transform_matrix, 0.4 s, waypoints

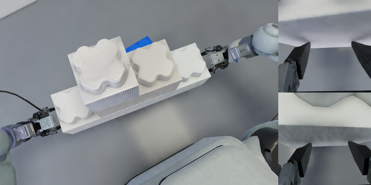R 321 -336 312, 27 48 -83, 96 -13 24, 60. L 413 267 313, 12 -55 -83, -96 14 -23, 61. Camera 161 50 1336, 17 -10 -98, -49 -87 0
right matrix: -0.004 0.963 0.270 0.321 0.866 -0.132 0.483 -0.336 0.501 0.236 -0.833 0.312; gripper: 0.060
left matrix: -0.244 -0.963 0.119 0.413 -0.823 0.140 -0.551 0.267 0.514 -0.232 -0.826 0.313; gripper: 0.061

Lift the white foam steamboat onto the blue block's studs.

right matrix: -0.073 0.970 0.233 0.374 0.841 -0.066 0.537 -0.335 0.536 0.235 -0.811 0.321; gripper: 0.059
left matrix: -0.223 -0.966 0.128 0.431 -0.809 0.110 -0.577 0.233 0.544 -0.232 -0.807 0.318; gripper: 0.060
